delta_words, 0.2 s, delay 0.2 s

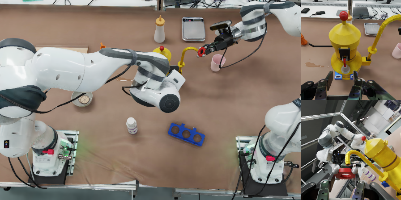R 249 887 686, -79 -13 -59, -48 73 49, 46. L 51 932 564, -3 70 71, 100 1 4, 46. Camera 1158, -1 90 44, 100 1 0

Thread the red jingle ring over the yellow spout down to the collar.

R left 5 down 4 away 2 tipaway 0 close 12 L right 0
